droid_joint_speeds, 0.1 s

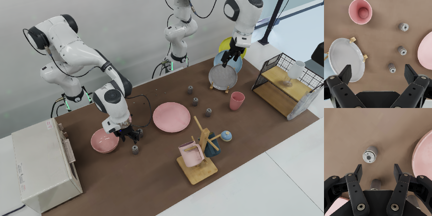R joints 9 9 5 -118 3 131 58, 571 -252 97, 7 7 -100, -70 -70 -10, 62. L joints -5 -3 -2 -96 -4 90 -11, 528 376 319, -8 -6 -100, 14 -99 5, 87. Camera 1169 -395 1100, -55 31 -78, 49 87 0

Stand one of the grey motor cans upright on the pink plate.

[0.02, 0.16, 0.01, 0.19, -0.05, -0.11, -0.10, 0.29, 0.00, 0.00, 0.00, 0.00, 0.00, 0.00, 0.00, 0.00]
